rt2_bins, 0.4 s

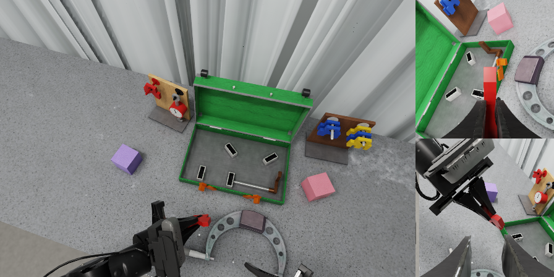R 170 -53 302, 38 85 -37, 92 -30 25, 26. L 239 73 209, 65 -58 -50, -76 -41 -51, 9. Camera 156 12 807, 43 13 -89, 29 -96 0

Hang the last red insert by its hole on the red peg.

0 107 128 130 86 53 174 188 98 117 147 145 102 72 255
